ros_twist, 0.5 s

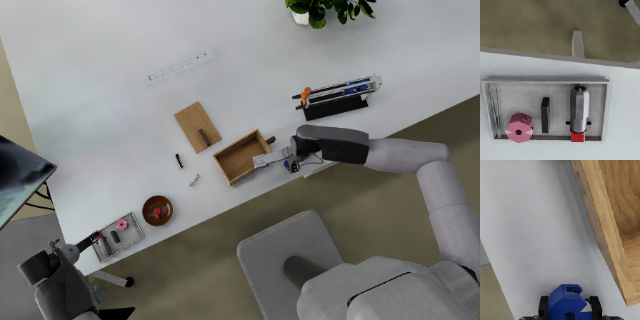R 420 -91 18, -1 0 -100, 97 -26 -1, 37. L 445 606 132, 27 -3 -96, -12 99 -7, 35. Camera 283 172 1120, 20 -9 -98, -41 -91 0

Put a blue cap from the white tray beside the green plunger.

right_twist: {linear: {x: 0.000, y: 0.000, z: 0.000}, angular: {x: 0.00, y: 0.00, z: 0.00}}
right_gripper: {position: 0.024}
left_twist: {linear: {x: 0.001, y: 0.029, z: -0.001}, angular: {x: 0.10, y: 0.00, z: 0.00}}
left_gripper: {position: 0.034}
